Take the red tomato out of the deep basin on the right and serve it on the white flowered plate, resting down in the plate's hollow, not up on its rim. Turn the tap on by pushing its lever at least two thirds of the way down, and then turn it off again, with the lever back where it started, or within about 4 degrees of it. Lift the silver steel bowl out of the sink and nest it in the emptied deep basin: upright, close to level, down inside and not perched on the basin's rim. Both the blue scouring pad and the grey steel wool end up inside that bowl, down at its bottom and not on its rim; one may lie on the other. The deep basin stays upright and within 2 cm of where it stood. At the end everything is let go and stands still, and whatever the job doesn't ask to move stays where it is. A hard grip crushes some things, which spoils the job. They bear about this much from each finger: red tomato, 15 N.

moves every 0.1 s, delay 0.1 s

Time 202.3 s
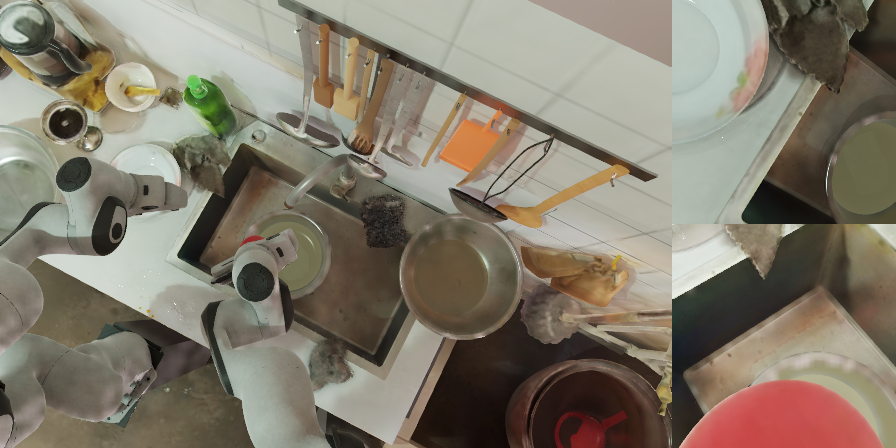C581 R451824284485594530589499546066e489706186 L398810304520598496598481508077e362695212

R461512531505498502500 L464477487500498504500
R459512532505498502500 L463477487500498504500
R454512534505498502500 L459475487500498505500
R461511530505499501500 L466479488499498504500
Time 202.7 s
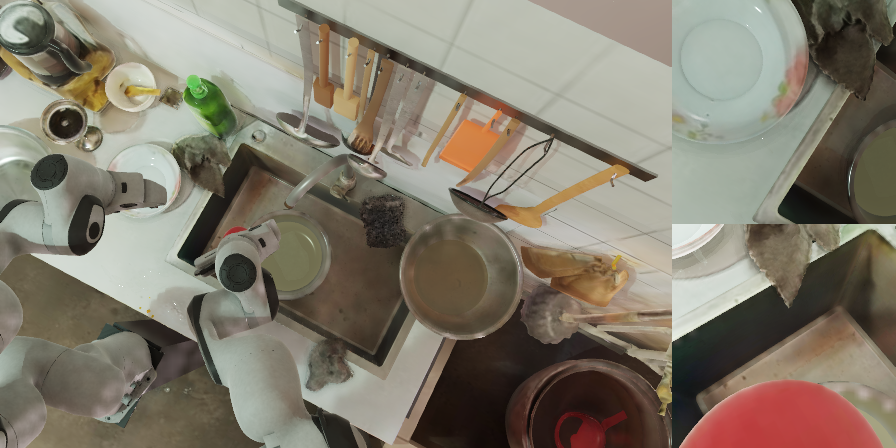C581 R441825289483593532588500548066e485710191 L388804304516599497598485509077e360696204

R460512531505498501500 L465477489499498504500
R459513531505498501500 L464476490499499504500
R455513534505498502500 L460473491499498504500
R462512530504498502500 L466478491499499503500
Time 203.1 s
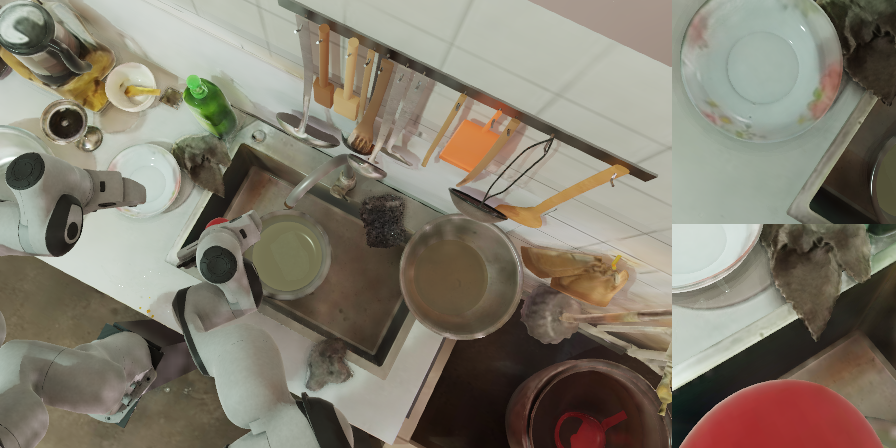C581 R430827295481592534587500550066e480715195 L378798304511599498599489511077e359697197

R460513530504498502500 L465477491500499504500
R458513531504498502500 L464476491500500504500
R454514532504498502500 L460474491499500505500
R461513528503499501500 L467478491499500503500
